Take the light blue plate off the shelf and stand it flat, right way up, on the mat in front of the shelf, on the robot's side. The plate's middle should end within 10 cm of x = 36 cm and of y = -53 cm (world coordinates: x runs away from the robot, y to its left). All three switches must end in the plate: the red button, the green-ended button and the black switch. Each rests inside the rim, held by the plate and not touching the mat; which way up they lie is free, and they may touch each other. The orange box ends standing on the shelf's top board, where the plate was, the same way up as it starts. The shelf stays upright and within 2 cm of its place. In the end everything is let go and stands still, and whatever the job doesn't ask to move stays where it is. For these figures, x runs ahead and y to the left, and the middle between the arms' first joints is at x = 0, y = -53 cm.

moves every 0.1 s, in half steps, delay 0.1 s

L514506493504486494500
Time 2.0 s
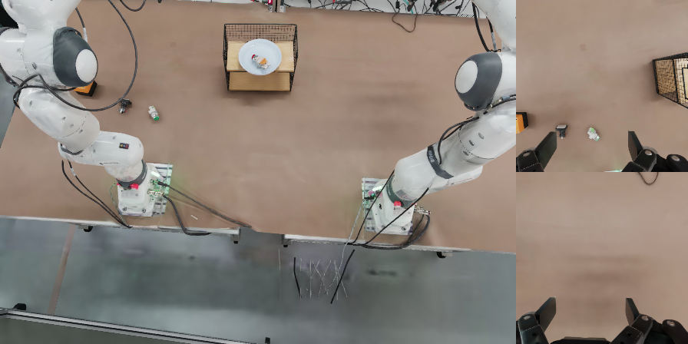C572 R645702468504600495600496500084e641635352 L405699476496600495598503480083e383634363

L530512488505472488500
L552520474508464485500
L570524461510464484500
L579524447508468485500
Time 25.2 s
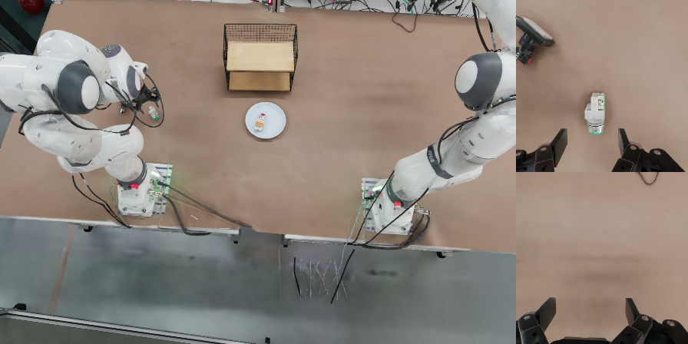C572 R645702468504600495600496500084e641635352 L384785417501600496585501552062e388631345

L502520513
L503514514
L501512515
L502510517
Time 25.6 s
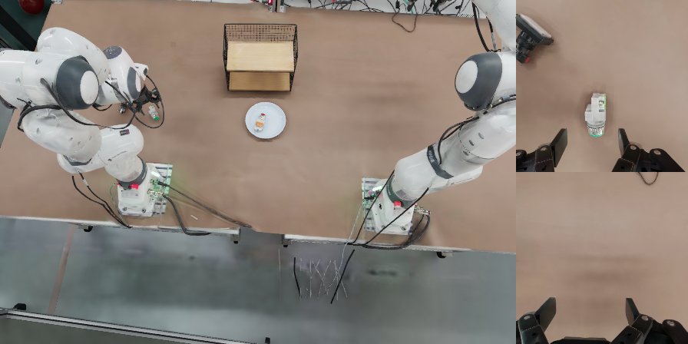C572 R645702468504600495600496500084e641635352 L383787417501600496585501552062e387631347

L501510515
L501510515
L501510515
L501510515
L501510515
L503510514
L504508513
L505506511
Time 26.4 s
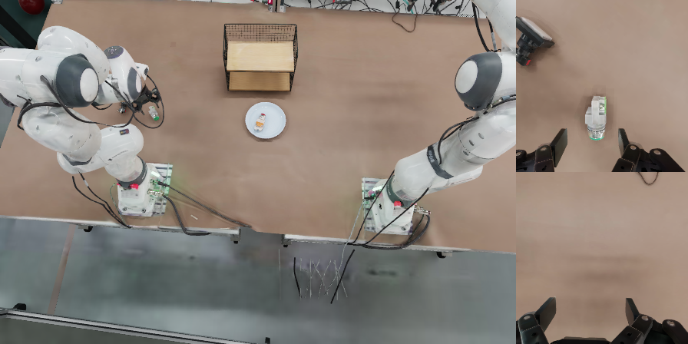C572 R645702468504600495600496500084e641635352 L383787418499600496585503553062e387631349

L503502505
hold
hold
hold
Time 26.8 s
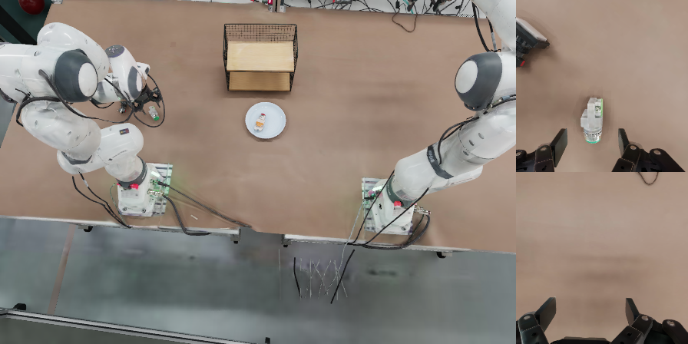C572 R645702468504600495600496500084e641635352 L384788419500600495585502553062e386632351

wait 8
L496508502
L493518504500504500500
L491532504
L494546501
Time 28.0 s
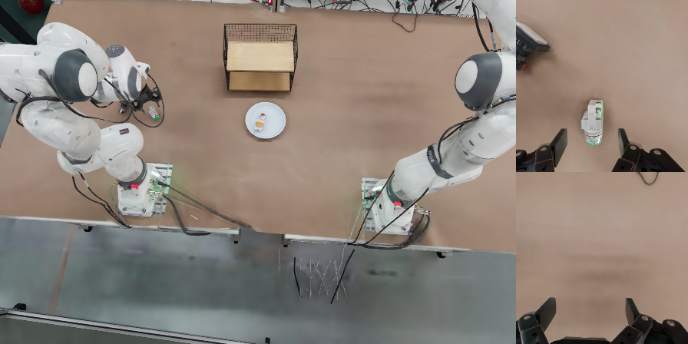C572 R645702468504600495600496500084e641635352 L383788419499600496586503551062e385632352

L501558497
L507564496
L512558496497498495500
L513548498497498495500
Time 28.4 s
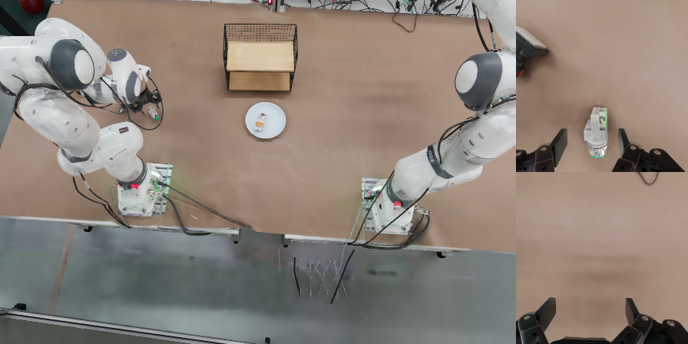C572 R645702468504600495600496500084e641635352 L381793420497600497586504550062e381633359

L509538500497498495500
L505532502497498495500
L505524502499498494460
L507520501499498494460
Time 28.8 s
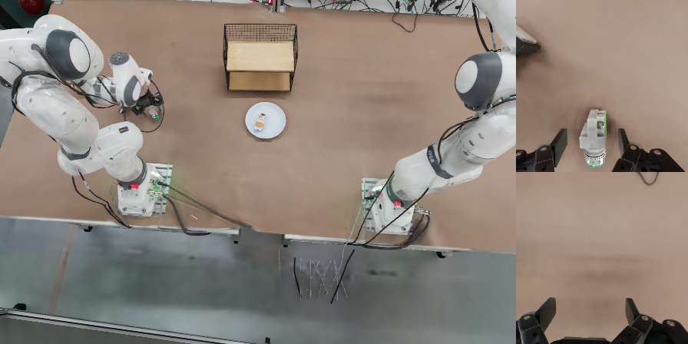C572 R645702468504600495600496500084e641635352 L382797420498600497586504550061e378634365

L506516499498498496460
L506514499498498496460
L506514499498498496470
L506514499498498496470
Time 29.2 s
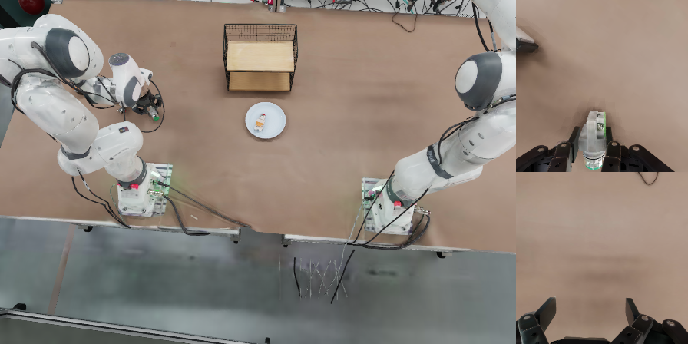C572 R645702468504600495600496500084e641635352 L382798420498600497586503550030e377635366

L506514499498498496470
L506514499
L506514499
L506514499
L506514499
L512486501
L519458502
L534438501498508496490
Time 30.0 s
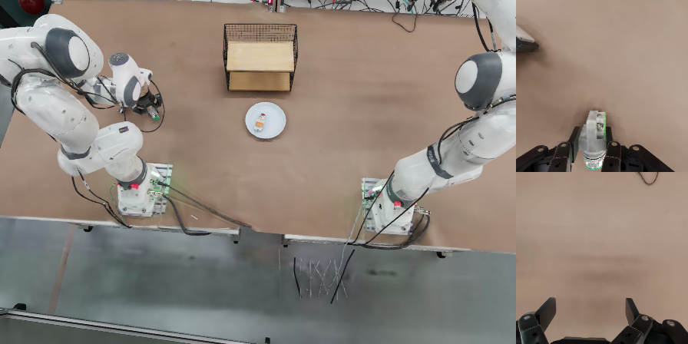C572 R645702468504600495600496500084e641635352 L383798420499600497586502552030e378634365

L543422496498518501490
L552424492502534504490
L565434488502546504490
L581450482503552501490
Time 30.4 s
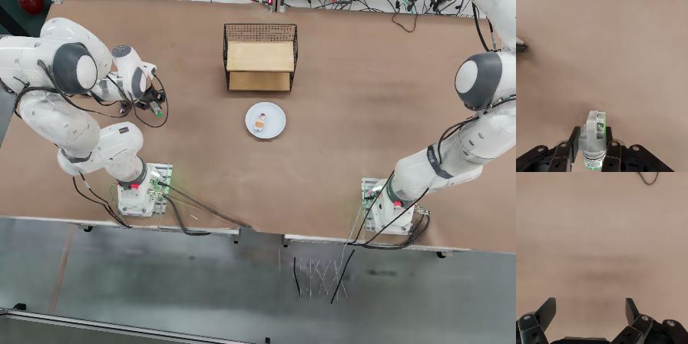C572 R645702468504600495600496500084e641635352 L389790421500600496590502544030e385632356

L589464478500552500490
L595478475499550498490
L598486476498548496490
L599492480497548495490
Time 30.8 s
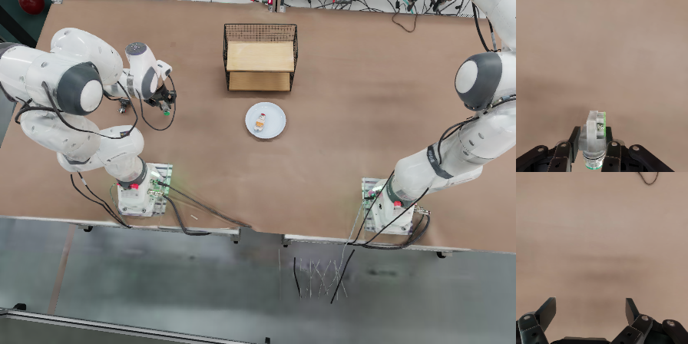C572 R645702468504600495600496500084e641635352 L402785419496600497598504519030e390632347

L600494481497550495490
L603496482496552496490
L605498481496554496490
L606500483494556496490
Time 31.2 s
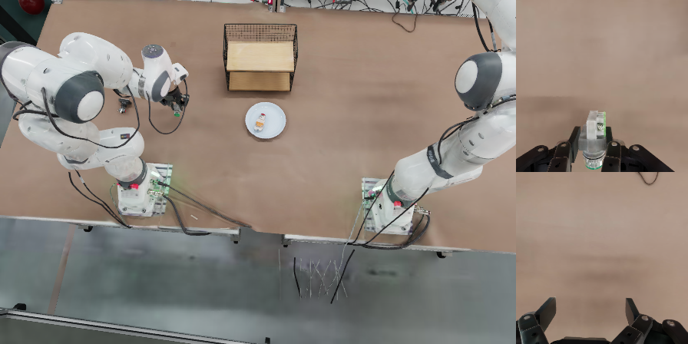C572 R645702468504600495600496500084e641635352 L415784417496600499600504495030e392632346

L606502485494558496490
L606504488492556497490
L608504489492556497490
L609504490491554496490
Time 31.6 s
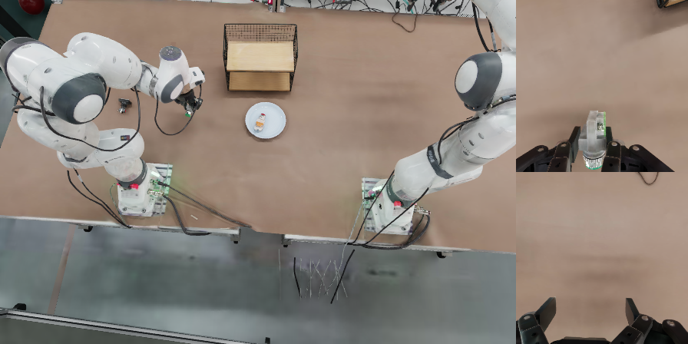C572 R645702468504600495600496500084e641635352 L429783416495600501595505469030e393632348

L609504490489554496490
L609502490489554496490
L608502493490552498490
L610500492490552498490
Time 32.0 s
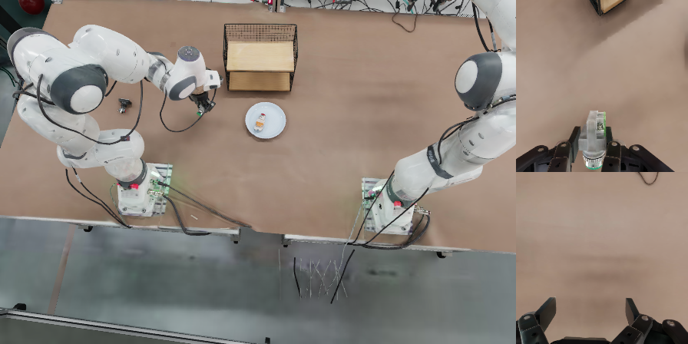C572 R645702468504600495600496500084e641635352 L444782416495600502584506446030e393633355

L610500492490550498490
L611500494490548498490
L611498494490548498490
L609498495490546498490
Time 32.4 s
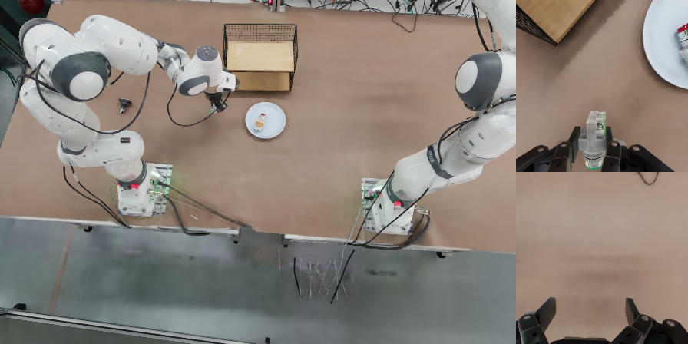C572 R645702468504600495600496500084e641635352 L458781416495600503568506427030e393635363

L608498497490548498490
L606500501491548500490
L604500502491548500490
L604500502491550500490
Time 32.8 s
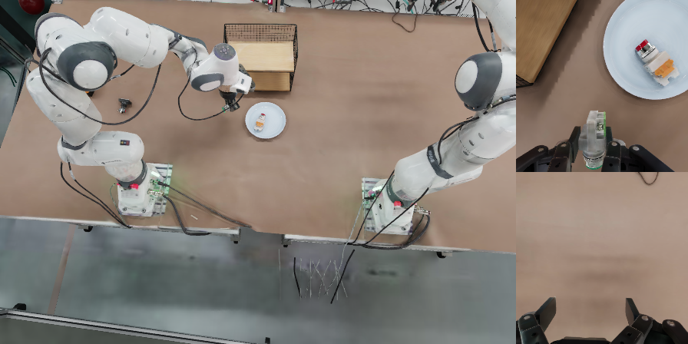C572 R645702468504600495600496500084e641635352 L473779417496600504550506414030e395639372

L606502501490552503490
L605502504492550502490
L606502503492550502490
L606504503492548502490
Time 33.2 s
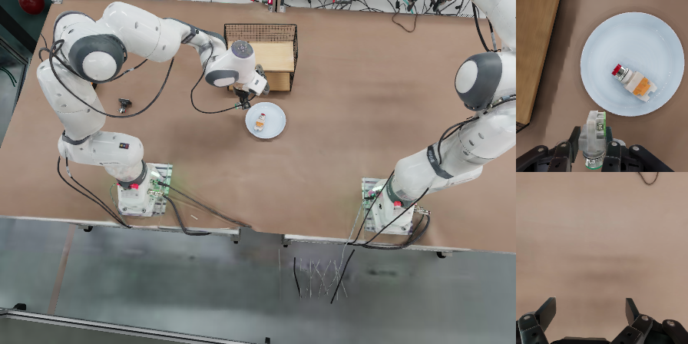C572 R645702468504600495600496500084e641635352 L487777418497600505529506404030e400644380

L606506501490546503490
L606512501492548502490
L604518502492550502490
L578520499492540502490
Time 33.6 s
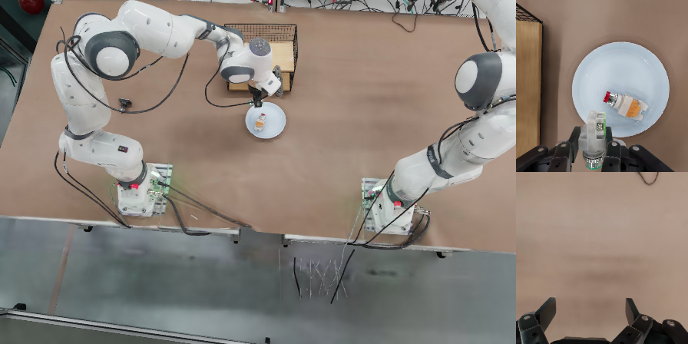C572 R645702468504600495600496500084e641635352 L501776420498600505507506400030e405650386

L567528496493540504490
L556530496493542504490
L549528496493540504490
L541534493493530504490
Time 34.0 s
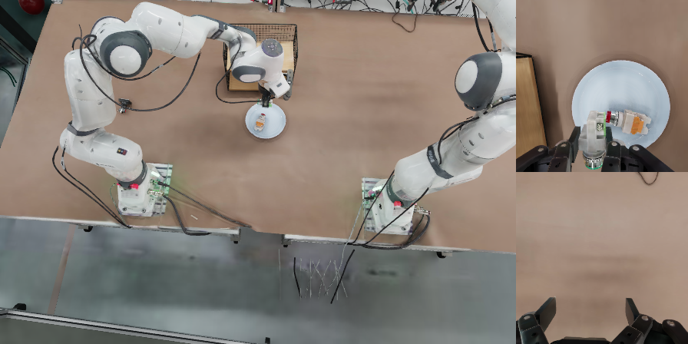C572 R645702468504600495600496500084e641635352 L510778421498600505489505401030e411656391

L531536491493520504490
L522536491495514503490
L517534489495510503490
L515532490495510503490
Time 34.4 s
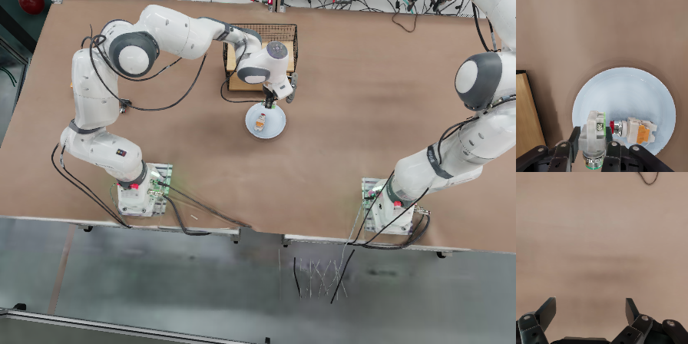C572 R645702468504600495600496500084e641635352 L514781422498600505482504402030e414660393

L517530489495510503490
L519528488495510503490
L519526488494510501490
L514522488494508501490
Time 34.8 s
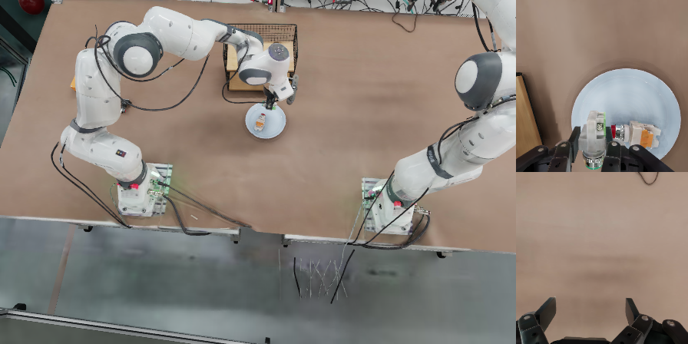C572 R645702468504600495600496500084e641635352 L515784422498600505481504402030e415662394

L512518487496508502490
L510514488496508502490
L510512488496508502490
L511512486496508500490
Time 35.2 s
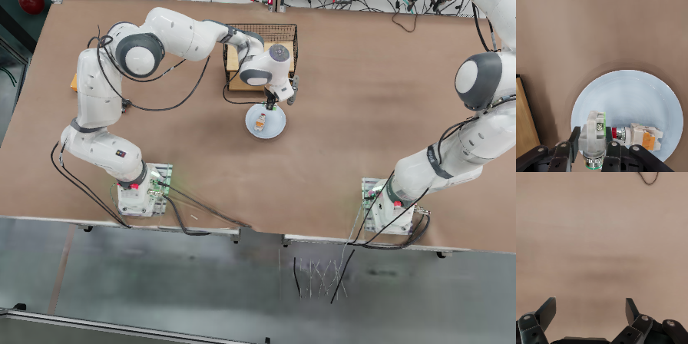C572 R645702468504600495600496500084e641635352 L515785422497600505480504402030e416663394

L509512487496508500490
L509512487496508500490
L509512487496508500490
L509512487496508500490
L509512487496508500490
L507510487496506500490
L509508491
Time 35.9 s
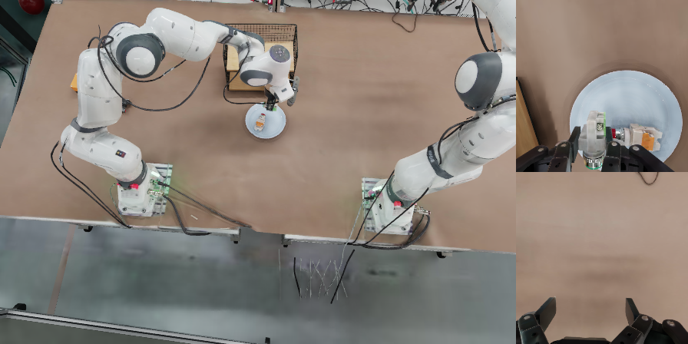C572 R645702468504600495600496500084e641635352 L516786421497600504478504402030e416663394

L506504495
L504502498
hold
hold
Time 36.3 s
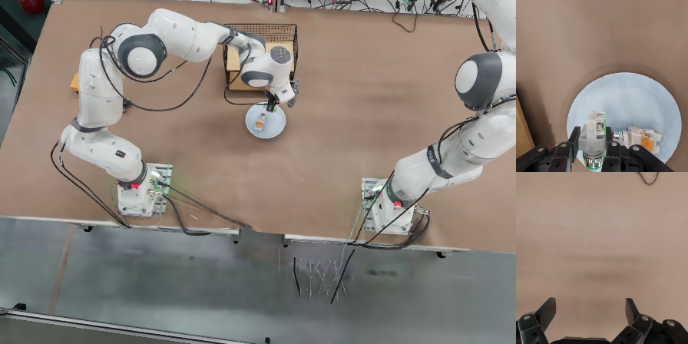C572 R645702468504600495600496500084e641635352 L516787421497600504477503403030e417664395

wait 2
L504510498
L505522497
L507534496
L507542496
L505544497
L504544500
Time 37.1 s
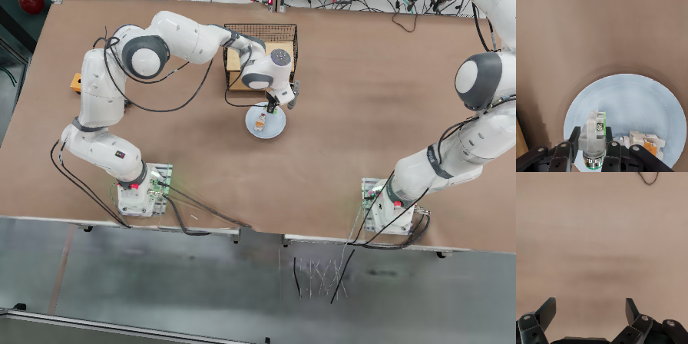C572 R645702468504600495600496500084e641635352 L517791420497600503477502403030e418666395

L504536503
L503528505
L503520505
L503516505
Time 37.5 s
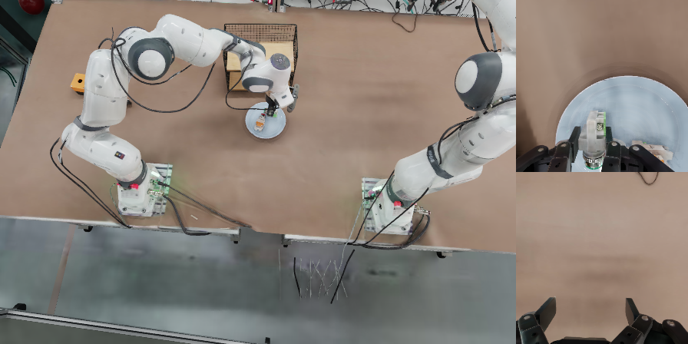C572 R645702468504600495600496500084e641635352 L517797420497600501477501403030e420669397

L502512504503498501514
L502512504503498501512
L502512504503498501512
L502510504503498501507
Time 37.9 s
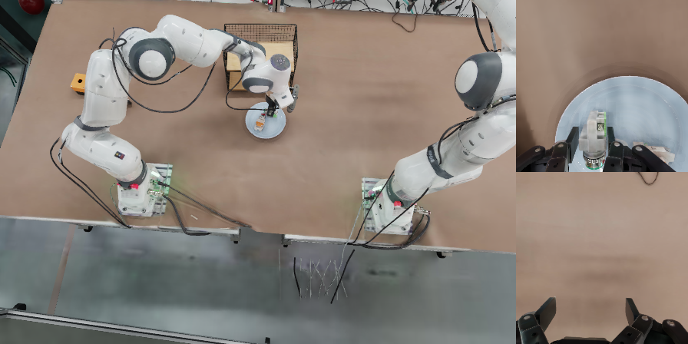C572 R645702468504600495600496500084e641635352 L517798420497600502477501403039e421670397

L504506503
L502502504
hold
hold
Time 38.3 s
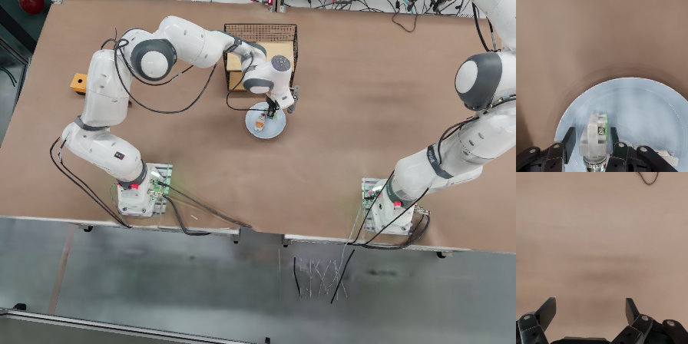C572 R645702468504600495600496500084e641635352 L517799420497600502476501403042e421671397

hold
hold
hold
L497470499
L495442498
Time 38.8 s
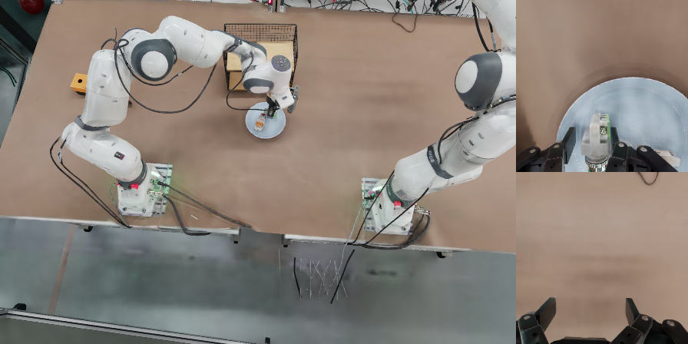C572 R645702468504600495600496500084e641635352 L517799421497600502477502403042e421671397

L481416498
L462398496
L433398495499488503500
L410408489496478502500
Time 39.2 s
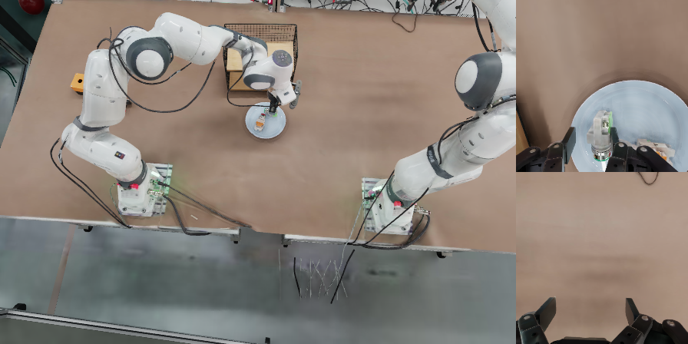C572 R645702468504600495600496500084e641635352 L519790422499600505478504403042e419667395

L387426485495474503500
L377440483495470503500
L375452482495472503500
L377460481496472502500
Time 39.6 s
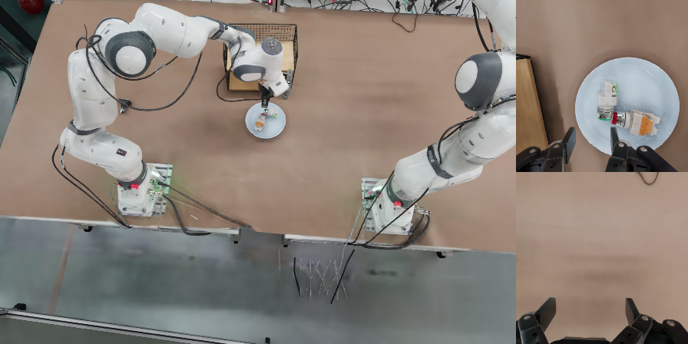C572 R645702468504600495600496500083e641635352 L508780424498600504489504401042e411656391

L377466478497472499520
L378470480497472499520e432426431
L377470481498472501519e437430424
L376472484498470501506
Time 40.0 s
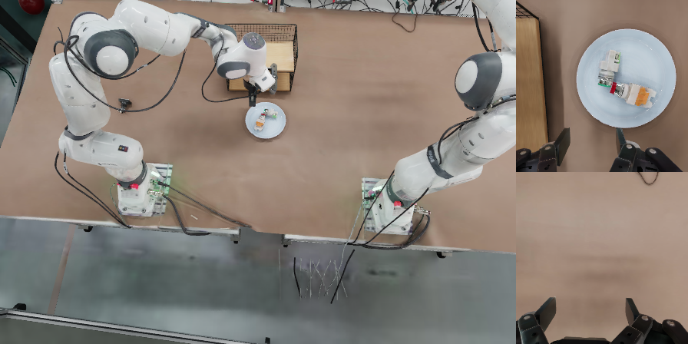C572 R645702468504600495600496500083e641635352 L493776424498600502501502400059e402648385

L378472485500470500500
L378472485500470500500
L377472486501472502500
L376474488503474501500
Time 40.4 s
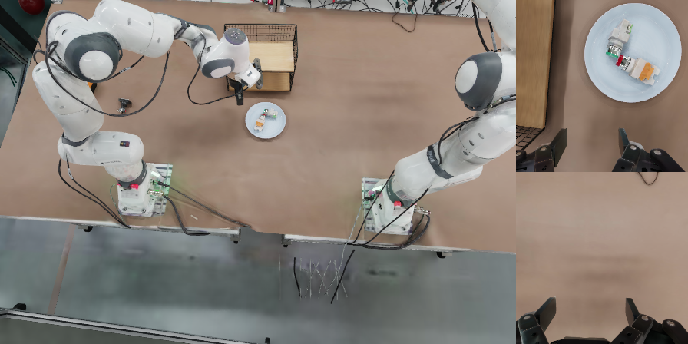C572 R645702468504600495600496500083e641635352 L479774424498600500516501401062e396641377

L375474491503474501500
L376476493504474500500
L375478495505474502500
L376480497505476502500
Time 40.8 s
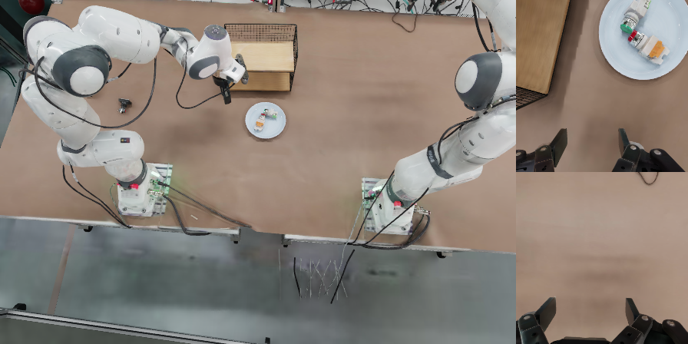C572 R645702468504600495600496500083e641635352 L465771424499600499530499405062e393636364

L376482497505476502500
L377482499505474502500
L377484501505474502500
L377484501504474500500
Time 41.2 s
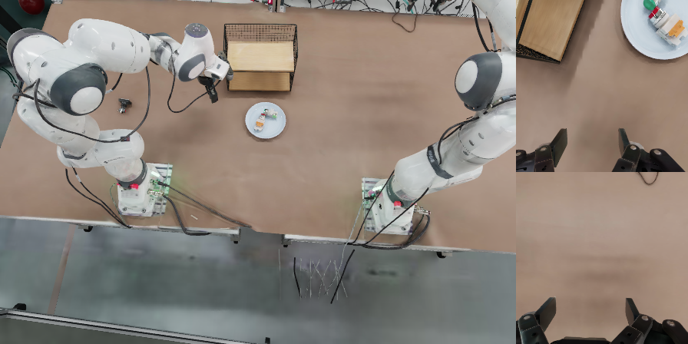C572 R645702468504600495600496500083e641635352 L450769424498600499542500409062e393633352

L379486500504474500500
L381486499504474500500
L382488496504474500500
L384488495504474498500
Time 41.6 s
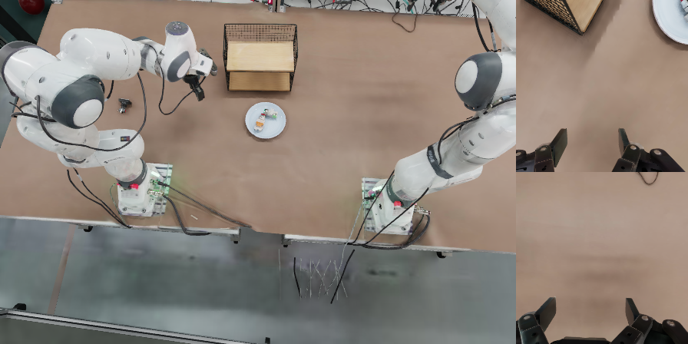C572 R645702468504600495600496500083e641635352 L435768425497600499554501416062e393632343

L384490495504474498500
L384490495504474498500
L386492494504474498500
L389494493503474496500
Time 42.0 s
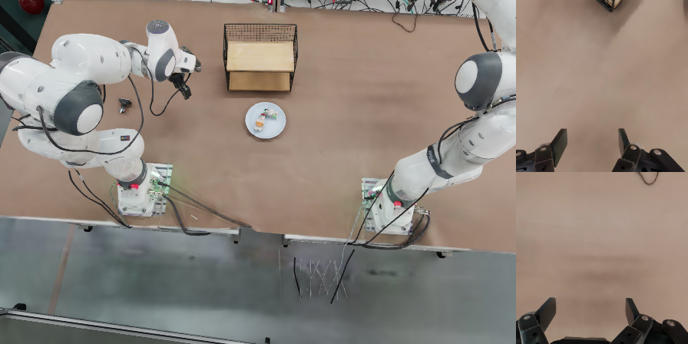C572 R645702468504600495600496500083e641635352 L419768426497600499565502424062e392632338

L391496492503474496500
L391496492503474496500
L392498494503474496500
L392500494504474496500
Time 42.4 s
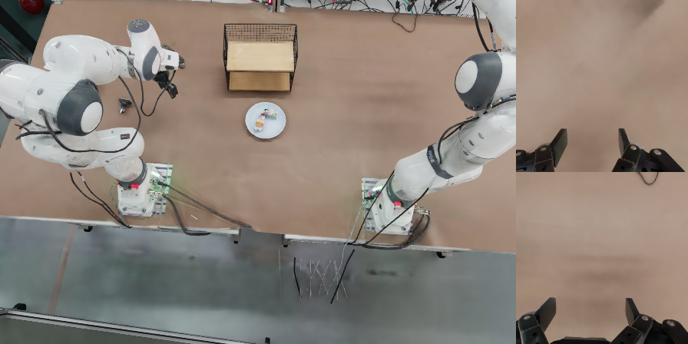C572 R645702468504600495600496500083e641635352 L405768427497600499575501434062e391632336

L392502494504474496500
L392502494505474497500
L394504493504474498500
L394504493504474498500
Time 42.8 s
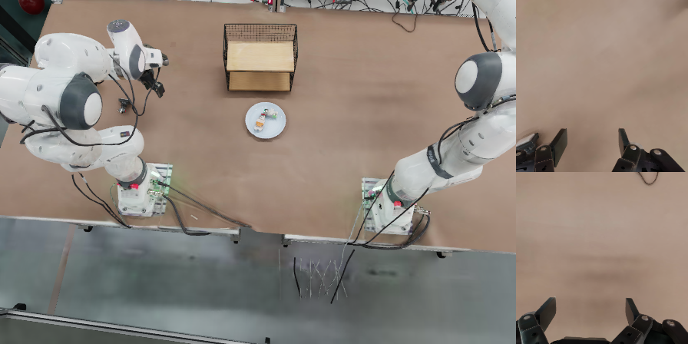C572 R645702468504600495600496500083e641635352 L390770428499600499584500445062e390632337

L391504492503476501500
L391508492503476501500
L391510492503478501500
L392514494502480499500
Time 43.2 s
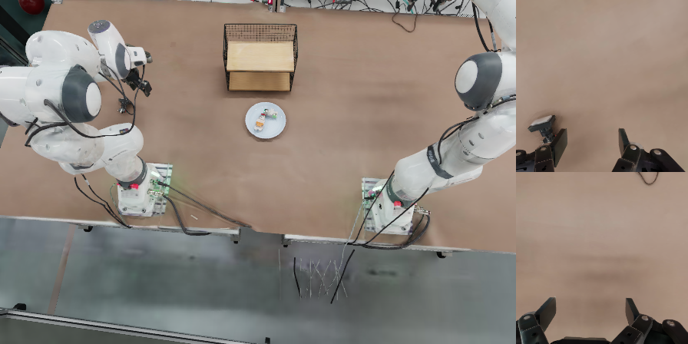C572 R645702468504600495600496500083e641635352 L376770428499600500591501458062e389631338

L394522494500480500500
L395526496499480498500
L401534498499478498500
L403540502498476496500
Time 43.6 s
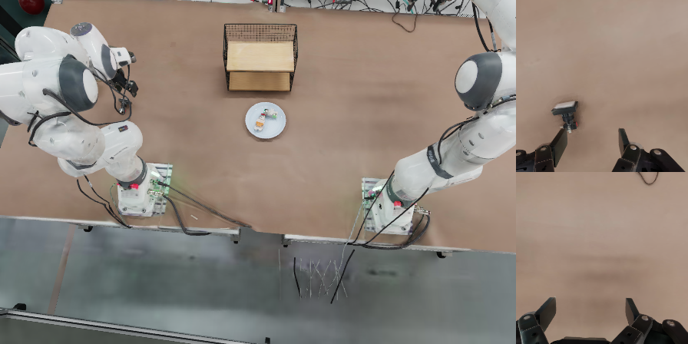C572 R645702468504600495600496500083e641635352 L361772428498600500595502468062e387631342

L432532503498482496500
L444540504498484496500
L455544504499484498500
L456544502500484500500
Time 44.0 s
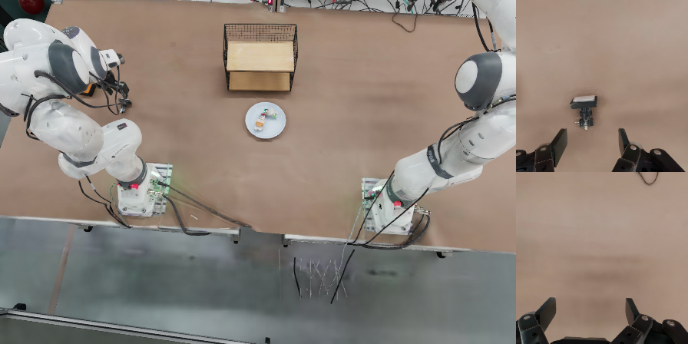C572 R645702468504600495600496500083e641635352 L350776428499600500597501477062e381631349

L466534499499488498500
L475534499499492498500
L482530500
L486530498
